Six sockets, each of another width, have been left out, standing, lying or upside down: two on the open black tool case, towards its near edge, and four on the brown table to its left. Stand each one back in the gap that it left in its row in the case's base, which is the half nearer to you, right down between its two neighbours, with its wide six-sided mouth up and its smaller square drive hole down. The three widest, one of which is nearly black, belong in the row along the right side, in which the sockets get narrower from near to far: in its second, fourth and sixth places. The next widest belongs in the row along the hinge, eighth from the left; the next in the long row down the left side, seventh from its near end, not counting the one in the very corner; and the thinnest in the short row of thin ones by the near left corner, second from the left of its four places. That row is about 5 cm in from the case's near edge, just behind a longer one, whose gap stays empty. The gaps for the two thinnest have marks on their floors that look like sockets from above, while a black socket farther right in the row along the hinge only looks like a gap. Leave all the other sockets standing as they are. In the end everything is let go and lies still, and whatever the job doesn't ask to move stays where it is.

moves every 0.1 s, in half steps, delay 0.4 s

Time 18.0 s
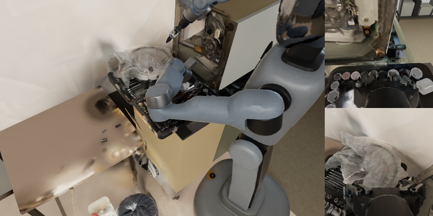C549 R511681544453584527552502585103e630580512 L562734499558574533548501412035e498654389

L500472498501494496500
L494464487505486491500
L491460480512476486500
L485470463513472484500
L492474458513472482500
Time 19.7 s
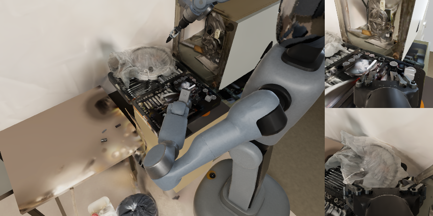C549 R511681544453584527552502585103e630580512 L546726477535543583592502460041e502667329

L482486483514480498505
L487496476512480498500
L498494486508490497500
L496494489506492499500
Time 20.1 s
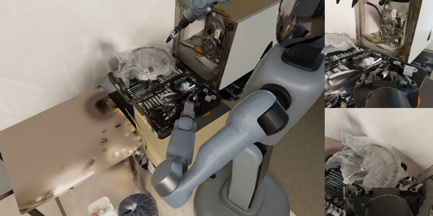C549 R511681544453584527552502585103e630580512 L542726470522532592597501477042e508668317

L491494491508490499500
L496496489508492499500
L495498491506492499500
L489498492506492499500
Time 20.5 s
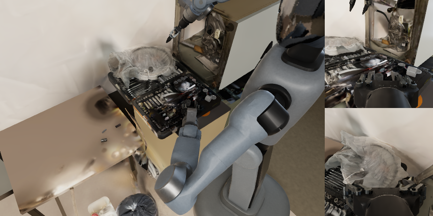C549 R511681544453584527552502585103e630580512 L539726466511525596599502489046e511668313

L493498491506492499500
L491498491506492499500
L495498495504494499500
L496496499
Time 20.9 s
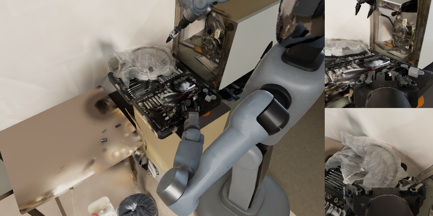C549 R511681544453584527552502585103e630580512 L538726463505521598600502494046e513669311

L498494502
L499494504
L499494504
L499492504
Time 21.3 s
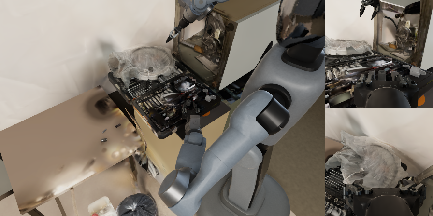C549 R511681544453584527552502585103e630580512 L537726462501519598600501498046e514670310

L498494502
L498496502
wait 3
L498508512
L499518522
L499524522500500500493
L495524518498500502493
L496520512498500502490
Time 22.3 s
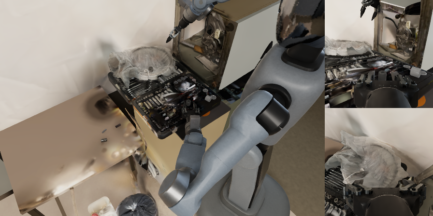C549 R511681544453584527552502585103e630580512 L537726462501518598600501499046e514670311

L499514508500500500494
L499510504500500500461
L500506500500500500464
L500502500500502502476
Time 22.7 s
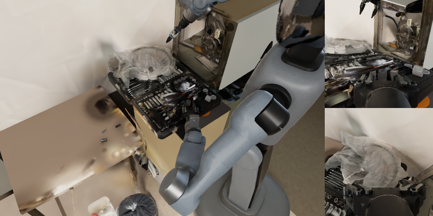C549 R511681544453584527552502585103e630580512 L537730467501518598600501499038e514674314

L500502498498502502478
L500504498498500500478
L500504498500500500478
L500496500
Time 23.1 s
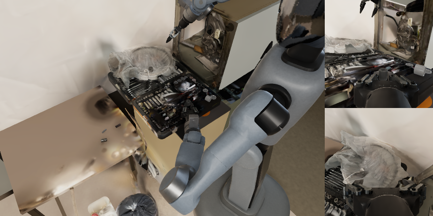C549 R511681544453584527552502585103e630580512 L537730467501518598600501499022e515675315

L502490500
L502474500
L502458500
L500456502
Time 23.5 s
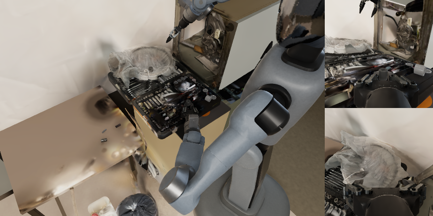C549 R511681544453584527552502585103e630580512 L537730467501518598600502498022e514675315

L500462502e504494488
L500478502e505500491
L504490501
L504498501
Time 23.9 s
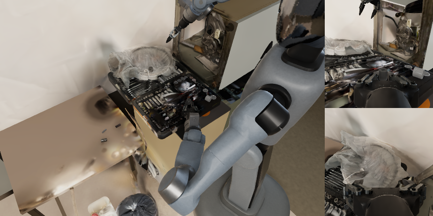C549 R511681544453584527552502585103e630580512 L537726467502518598600501498022e514673314

hold
hold
hold
hold
